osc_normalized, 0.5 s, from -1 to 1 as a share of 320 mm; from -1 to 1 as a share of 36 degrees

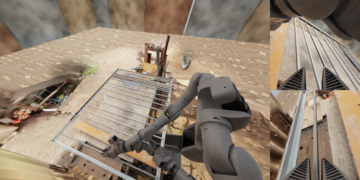R 518 329 41, 70 33 -63, 6 -91 -41, 23. L 253 141 122, 87 -41 -28, -18 -79 59, 36. Camera 213 403 901, 30 -66 -69, -91 -41 0

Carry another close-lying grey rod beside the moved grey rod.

[-0.061, -0.162, 0.098, -0.069, -0.016, -0.005, 0.60, 0.041, -0.105, -0.028, -0.178, 0.129, -0.032, 0.40]
